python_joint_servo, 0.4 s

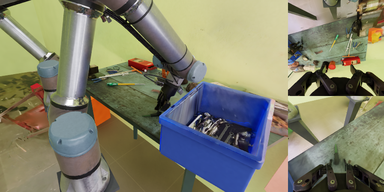R joints 89 -72 115 -113 -80 25, 424 -132 28, -33 17 -93, 46 89 0, 42. L joints 71 -126 111 -102 -83 -15, 376 348 424, 47 -3 -88, 3 100 -1, 88. Camera -23 -685 503, 48 74 -48, 84 -54 1
right.servo_j([1.557, -1.265, 2.010, -1.964, -1.396, 0.442])
right.gripper.move(0.042)
left.servo_j([1.238, -2.193, 1.940, -1.787, -1.441, -0.268])
left.gripper.move(0.088)

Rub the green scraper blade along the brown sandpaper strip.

right.servo_j([1.555, -1.260, 2.005, -1.961, -1.395, 0.438])
left.gripper.move(0.048)
